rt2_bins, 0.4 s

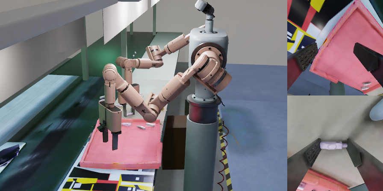R 453 -184 14, 0 0 -100, -68 -73 1, 55. L 431 415 120, 3 2 -100, 66 -75 1, 82. Camera 85 1766 860, 13 -93 -34, -99 -14 0

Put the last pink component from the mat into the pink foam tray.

0 127 128 143 128 128 128 100 128 128 128 128 128 128 1
